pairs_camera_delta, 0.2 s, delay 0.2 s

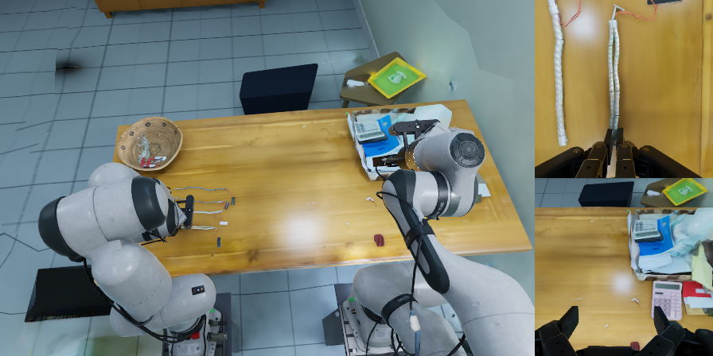R 375 -50 968, -3 0 100, 100 -7 3, 89. L -354 193 1272, 1 48 88, 2 88 -48, 9. Camera 1227, -2 -48 -88

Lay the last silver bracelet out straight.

L: position x=-20 y=-4 z=+9 rotation rx=-0.1 ry=+0.3 rz=-0.2 grip=-9
